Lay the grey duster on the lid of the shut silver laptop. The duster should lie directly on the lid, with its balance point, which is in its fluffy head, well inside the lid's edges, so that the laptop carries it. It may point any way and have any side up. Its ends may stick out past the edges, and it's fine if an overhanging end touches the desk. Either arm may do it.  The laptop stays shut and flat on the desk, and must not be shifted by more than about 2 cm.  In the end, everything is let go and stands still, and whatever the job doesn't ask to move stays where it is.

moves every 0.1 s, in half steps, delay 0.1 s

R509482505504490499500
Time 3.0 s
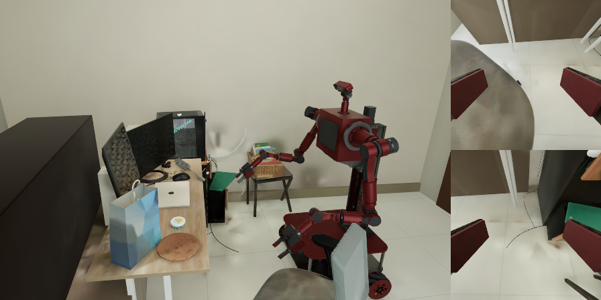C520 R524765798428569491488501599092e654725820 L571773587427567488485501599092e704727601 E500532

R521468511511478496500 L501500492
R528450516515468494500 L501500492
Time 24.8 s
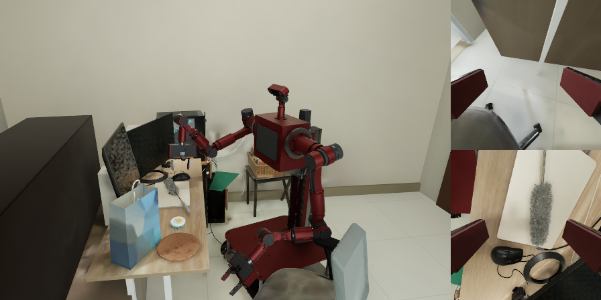C520 R432681660491599486411486456091e476668703 L502773524433567469459501591092e626727573 E500532

hold
hold
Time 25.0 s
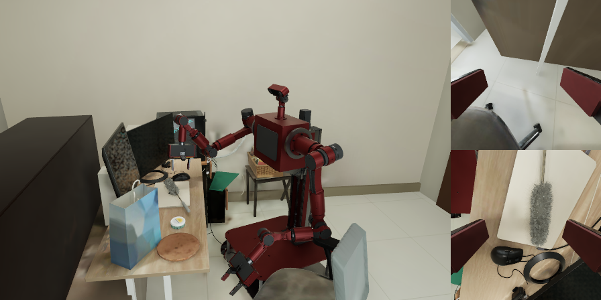C520 R432681660491599486411486456091e476668703 L502773524433567469459501591092e626727573 E500532

done
